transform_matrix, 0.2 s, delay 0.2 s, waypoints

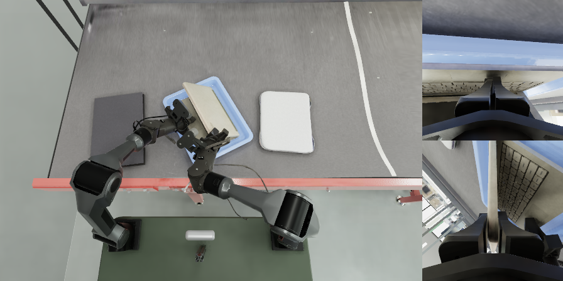R 328 -44 133, 81 -19 -55, -32 64 -70, 12. L 426 42 39, 49 -57 -66, 79 61 6, 0. Camera 28 -36 897, 34 0 -94, -1 -100 -1
right matrix: -0.481 -0.323 0.815 0.328 -0.747 0.638 -0.188 -0.044 -0.459 -0.699 -0.548 0.133; gripper: 0.012
left matrix: -0.371 0.788 0.491 0.426 0.545 0.613 -0.572 0.042 -0.752 0.055 -0.657 0.039; gripper: 0.000

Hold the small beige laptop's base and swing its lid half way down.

right matrix: -0.468 -0.272 0.841 0.332 -0.760 0.609 -0.226 -0.052 -0.451 -0.745 -0.492 0.138; gripper: 0.008
left matrix: -0.379 0.805 0.457 0.418 0.563 0.593 -0.576 0.040 -0.734 0.039 -0.678 0.028
